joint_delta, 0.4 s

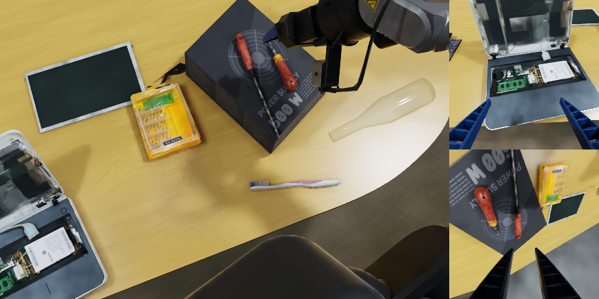R joints -30 -89 31 -92 74 -48 -66, 458 -361 221, 44 34 -83, 22 85 47, 32. L joints 22 12 22 -122 -123 -55 -46, 332 317 109, 78 -22 -59, -28 -96 -1, 101. Camera 127 -13 1128, 23 -16 -96, -58 -82 0

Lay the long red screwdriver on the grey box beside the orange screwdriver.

R514510472500513487506501
